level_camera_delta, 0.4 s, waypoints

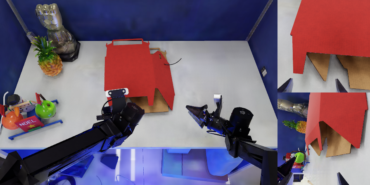R 201 730 364, -75 25 62, 36 93 6, 49. L -70 717 378, -11 58 81, 99 -1 14, 49. Camera 846, 0 85 52, 100 0 0

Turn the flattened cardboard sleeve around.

R525498495497494514501 L549515505500502501501
